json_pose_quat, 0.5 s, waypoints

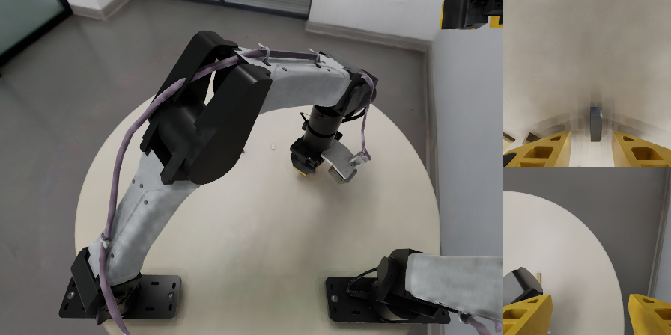R 314 -300 333, 63 -5 -78, -4 -100 4, 52. L 284 -128 16, 0 2 -100, -76 65 1, 26. Camera -45 -5 527, 53 2 -85, 1 -100 -1
{"right": {"position": [0.314, -0.300, 0.333], "rotation": [0.024, 0.942, -0.012, 0.335], "gripper": 0.052}, "left": {"position": [0.284, -0.128, 0.016], "rotation": [0.005, -0.416, 0.909, 0.008], "gripper": 0.026}}

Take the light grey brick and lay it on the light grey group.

{"right": {"rotation": [0.024, 0.942, -0.013, 0.335], "gripper": 0.051}, "left": {"position": [0.281, -0.127, 0.012], "rotation": [-0.001, -0.416, 0.909, 0.011], "gripper": 0.027}}
